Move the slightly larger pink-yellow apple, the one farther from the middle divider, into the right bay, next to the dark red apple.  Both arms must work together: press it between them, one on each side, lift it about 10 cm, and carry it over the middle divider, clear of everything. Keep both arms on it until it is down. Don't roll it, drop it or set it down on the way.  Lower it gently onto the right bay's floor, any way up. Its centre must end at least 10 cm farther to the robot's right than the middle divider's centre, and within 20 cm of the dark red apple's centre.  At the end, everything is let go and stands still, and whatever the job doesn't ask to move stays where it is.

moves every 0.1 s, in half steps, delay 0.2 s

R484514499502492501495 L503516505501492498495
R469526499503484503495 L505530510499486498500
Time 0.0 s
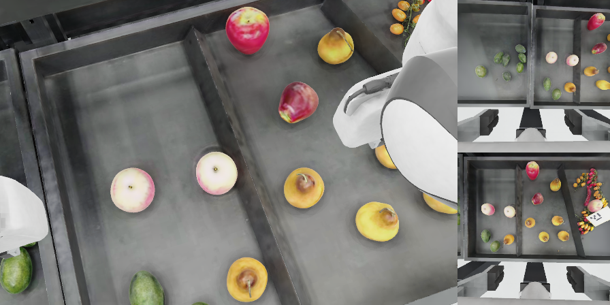C567 R548630310503600497595498532078e585541204 L430628273501600499595499532079e466542164

R446546498505474504496 L509552519497476495495
R430564498505468504500 L513572525496468493500
R432566496503470505500 L515574526494470492500
R427572499503468505496 L515578527495468490500
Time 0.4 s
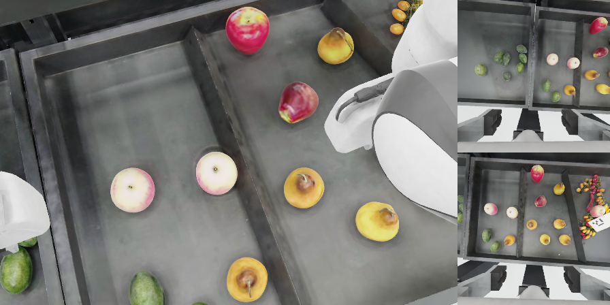C567 R545631311502600501592498539069e585541205 L430631274501600500593499538069e465541166

R426574503503466505500 L514580529495466490500
R428572503503466505500 L512576529495466490500
R424574502503466505496 L512578531495466490494
R422576503505464506500 L511580533495464490494
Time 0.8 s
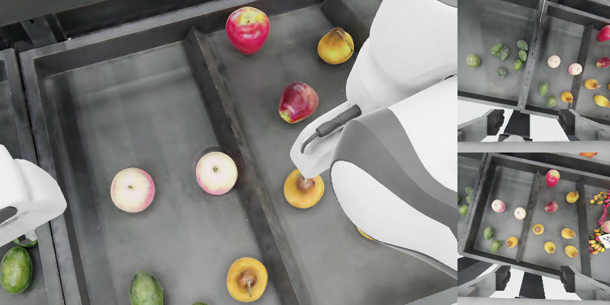C567 R535640311499600505584498554062e584539212 L433640278505600499586496551066e463538175

R425574505505466506500 L511576533494466492495
R425576505503466505500 L510576535494464492500
R425578507503464505500 L511576539495464490496
R426574509503466505500 L509570540495466490500
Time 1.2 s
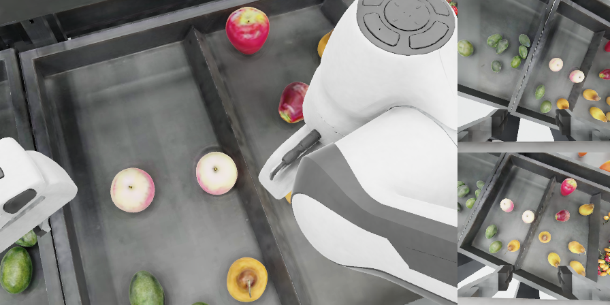C567 R524648312496600509574497568056e579536223 L434650282509600499576494565058e459536187

R423574512503466505493 L508572542495464490493
R420576517503464505493 L509574547495464490500
R421572518503466505500 L509572545495466490500
R421576520503466505500 L511574547495466490500
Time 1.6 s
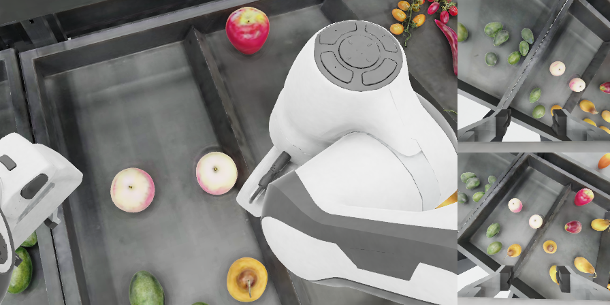C567 R515658313491599511561497579048e572535234 L435660287512599500564492576050e456535199

R420578522503466505500 L512576550495464490500
R424576523505466506500 L513572548494466492500
R422578524505466506492 L514574550494464492491
R421582526505466506492 L513576552495464490491
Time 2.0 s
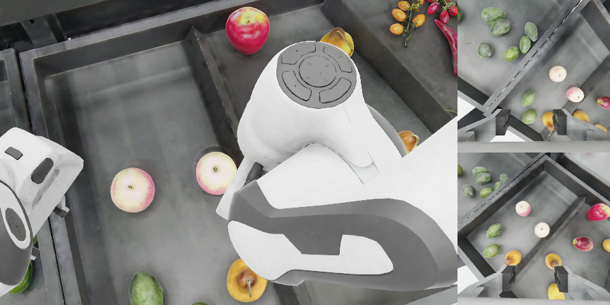C567 R506665315487598512548496588048e564537245 L436668291516599501552491585050e453537210

R425578525505468506500 L514574550497466491500
R427580528505466506496 L512576550497466491500
R429582533505466506500 L512576552496464493496
R435578537505468506500 L512572550496466493500
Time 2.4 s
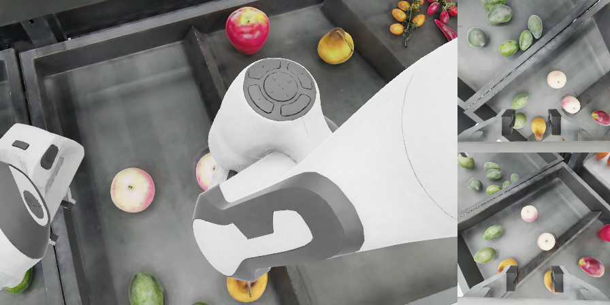C567 R496674317482598513532493595039e554541256 L437677297519598502537491593039e449540223

R435580541506468506507 L512574552496464493500
R435582543506466506500 L511576553497464491505
R438580540506466506500 L510572551497466491500
R437582542506464508500 L507574552497464491500
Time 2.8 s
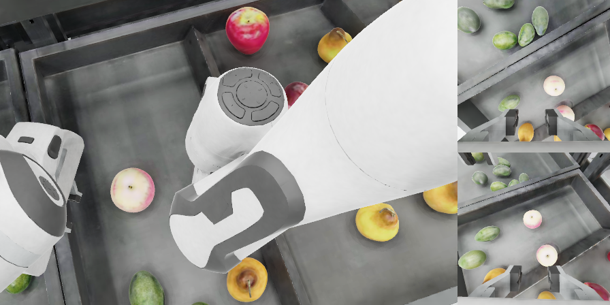C567 R485685322478597513513490599033e546550269 L437687304522597505519491598032e445546235

R437584544506462508500 L505576554495460490500
R446574540506466508500 L503568547496464493500
R447576543508462509500 L501568546497462491500
R452572542508462509500 L502566542497460491500
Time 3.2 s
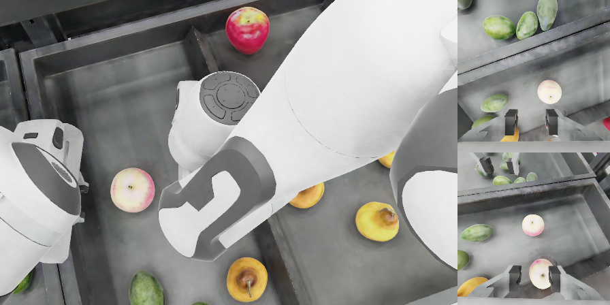C567 R477694327474596512496487599034e541559280 L438696311525597507501492600033e443553245

R458560535506466508500 L502554536497466491500
R465554533505468510500 L501550532497466491500
R468546530505468510500 L498544529498466491500
R474542525505468510500 L499540525498466493500
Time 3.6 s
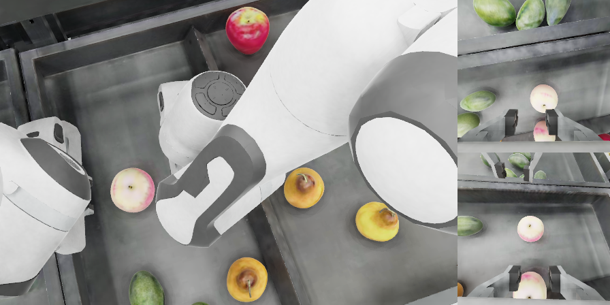C567 R472703332470595510478483596034e539568289 L438703316527596510485494599033e440560252

R477534520504476507500 L499532518498474493500
R480530517504478507500 L501528517498474493500
R481526513504476507500 L502526515500476494500
R482524511504476507500 L500524515500474494500
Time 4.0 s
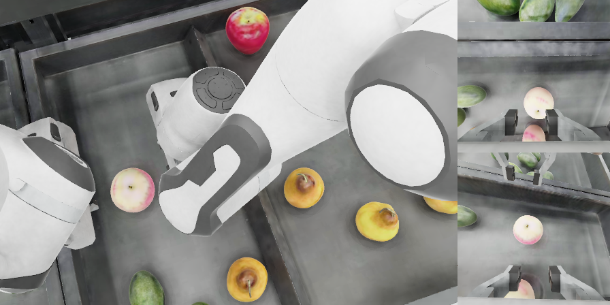C567 R469707335466594508467480592034e541574294 L438707318528595512473496596033e439563255

R486524512504476507500 L500524513498474493500
R488526513504476507500 L500526513498474493500
R488526513502474507500 L500526513498474493500
R489524509500480506500 L501522511499480496500
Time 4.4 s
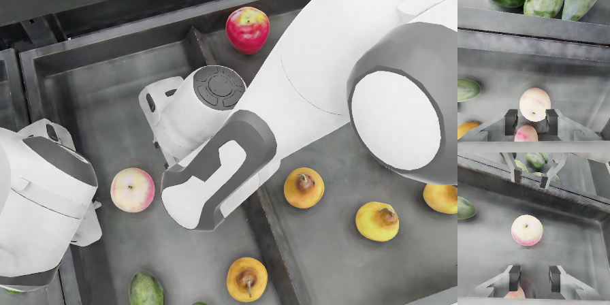C567 R467709337464593507456476587034e543578298 L438709320529595515461497592033e437566256

R490518505498488506500 L502518509499486496500
R493516502497492503500 L500514506499490498500
R492512498497494503500 L501512504499492498500
R492508498 L501510504501492498500
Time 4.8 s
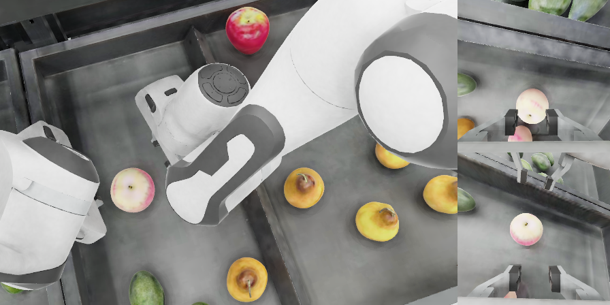C567 R467711339461592506450473582034e545581301 L437711321529594516455498589033e437567257

R494508498 L501510502501494498500
R498508499 L501510502
R500508500 L501508502
R500506500 L499506502
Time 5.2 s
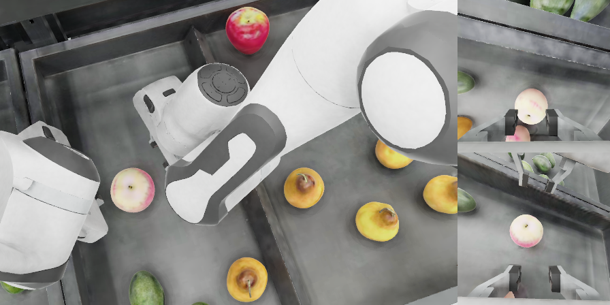C567 R466712338460592505449473582034e546582301 L437711321529594517452499588033e436568258

hold
hold
hold
hold
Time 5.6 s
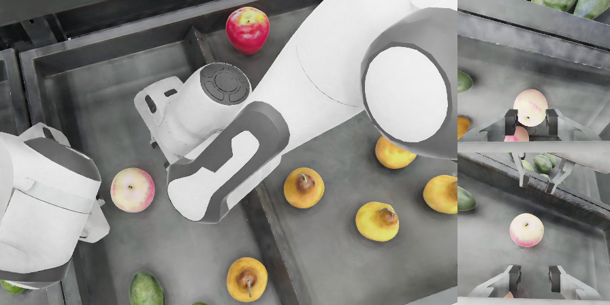C567 R466713339460591504448474582034e547584303 L437713321529594517451499587033e435569258

hold
hold
hold
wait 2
R497516495 L502514499
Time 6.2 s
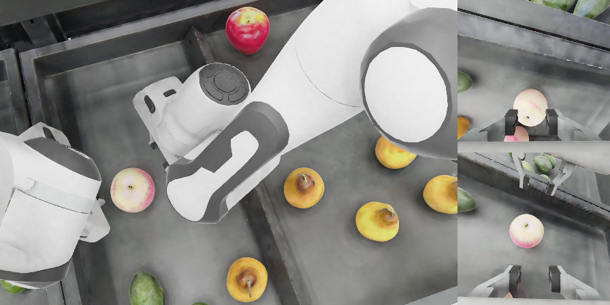C567 R465713339459591504448474582034e547584303 L438713321529594517451499587033e435569258

R490534491 L503532497
R485560489 L505558497500498500500
R478582489 L504580499
R475592492 L505590506
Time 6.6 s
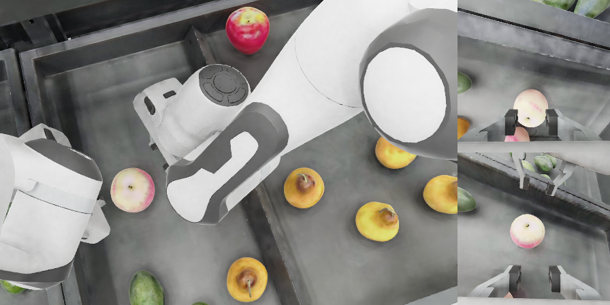C567 R465714338460591503448474582034e546585303 L438714321529594518452498588033e435570259

R471594498 L503592511
R474582503505502504500 L500580515502496499500
R477570506505502504500 L500568515
R483550509505502504500 L500550513
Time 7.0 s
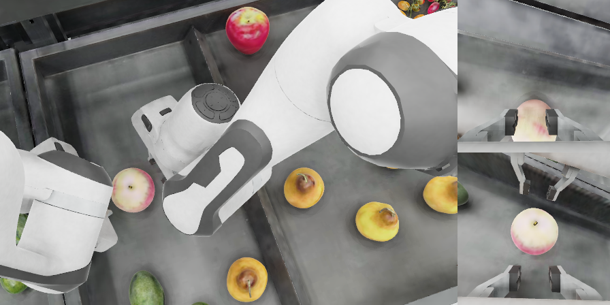C567 R464724335461592501447476581034e542592304 L439723320529594517451499587033e432578263

R486536511507502504500 L499536510
R489522509507502504500 L499520510
R491512508508500502500 L501510511
R489508503506500502500 L507506511
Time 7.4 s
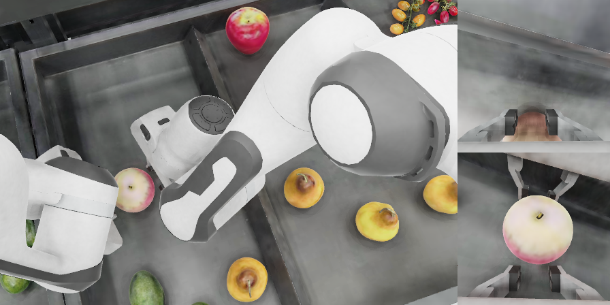C567 R461732335460592501448476582034e540600305 L439732321529594518450498587033e428586266

R485506502506502502500 L511504512
R480506496506502502500 L521504515
R476506491 L526506516499500502500
R474506488 L530506518
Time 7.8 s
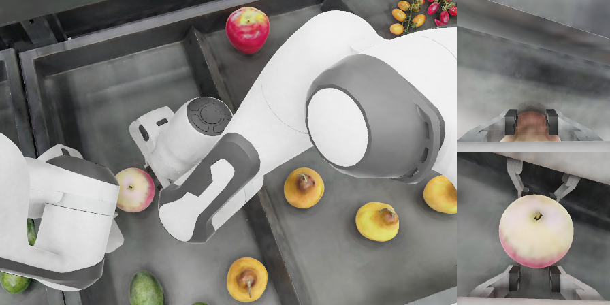C567 R460733335460592501447476581034e539601305 L439732322529594519450498587033e428587266

R471506485503504503500 L532506520
R480482477 L531482514
R488458469499504504500 L531460507496500499500
R490432470495504503500 L532434505
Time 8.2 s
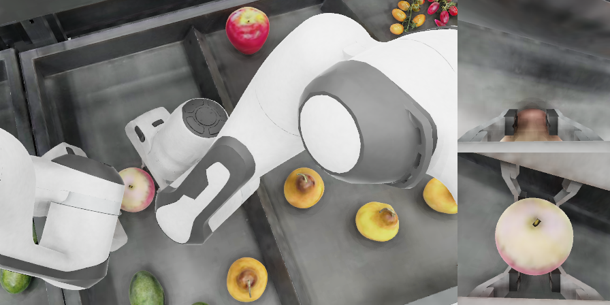C567 R459733335460592502446475581034e537601304 L441732322529594519451497587033e429587266

R495408469493504504500 L530412503495502496500
R499386470493504504500 L532390504495504496500
R503376470493502502500 L535376502495504496500
R505374468494502500500 L538374499494504498500
